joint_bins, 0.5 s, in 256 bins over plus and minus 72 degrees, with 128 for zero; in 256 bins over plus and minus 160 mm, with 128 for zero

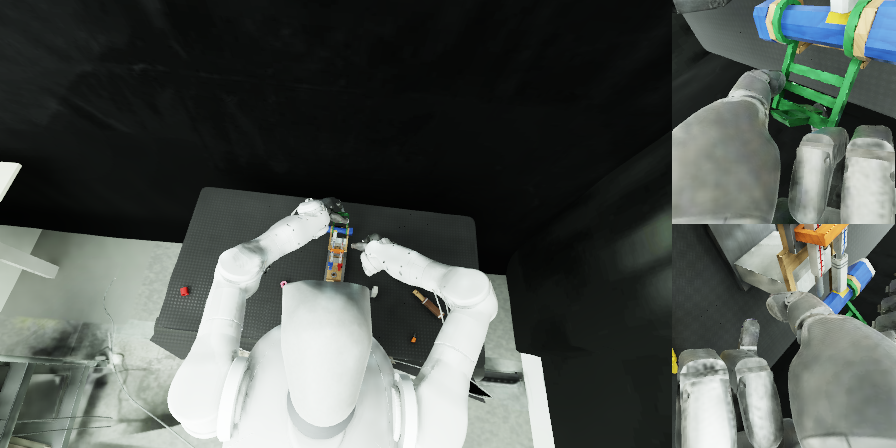R joints 98 -27 -39 82 -12 -32 -34, 513 -72 97, 9 63 -77, -47 70 53, 18, tips -41 -83 194, -37 -105 192, -21 -77 97, -3 -80 91, 17 -87 79. L joints 82 -7 -10 42 -47 0 -24, 609 -11 133, -4 -58 -82, 85 41 -33, 37, tips -46 78 196, -44 122 196, -20 80 100, 0 82 92, 19 85 84. Camera 52 -12 1242, 43 2 -90, 10 -99 2

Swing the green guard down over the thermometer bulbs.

128 128 128 128 128 128 128 55 128 128 128 128 128 128 128 128 128 128 128 128 128 128 128 134 115 129 154 129 123 116 101 128 128 128 128 128 128 128 128 128 128 128 128 128 128 128
